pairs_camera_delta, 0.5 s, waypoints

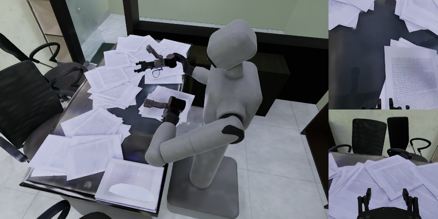R -195 -301 1400, -97 11 23, 6 -76 64, 71. L -7 53 1240, -30 32 90, 16 -91 38, 18. Camera 1005, 1 -67 -74

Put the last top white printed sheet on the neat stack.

R: position x=+1 y=+0 z=+0 rotation rx=-0.2 ry=-0.3 rz=+0.0 | L: position x=+2 y=-6 z=+8 rotation rx=-0.6 ry=-0.2 rz=-0.2 grip=+1
